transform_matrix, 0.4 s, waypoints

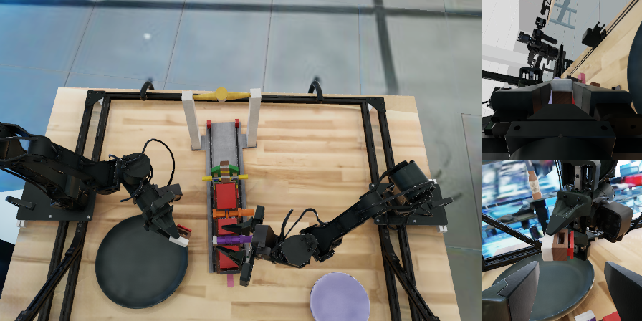R -132 25 173, 22 97 -6, 95 -22 -19, 49. L -126 147 159, -76 -63 -15, -7 31 -95, 26. Camera -307 -1 1037, 40 -1 -92, 1 -100 2
right matrix: 0.202 0.955 0.218 -0.132 0.010 -0.225 0.974 0.025 0.979 -0.195 -0.055 0.173; gripper: 0.049
left matrix: -0.641 -0.074 -0.764 -0.126 0.712 0.314 -0.628 0.147 0.287 -0.946 -0.149 0.159; gripper: 0.026

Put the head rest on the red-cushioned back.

right matrix: 0.163 0.950 0.265 -0.134 -0.033 -0.263 0.964 0.030 0.986 -0.166 -0.012 0.172; gripper: 0.050
left matrix: -0.641 -0.079 -0.763 -0.124 0.729 0.247 -0.638 0.137 0.239 -0.966 -0.101 0.165; gripper: 0.000
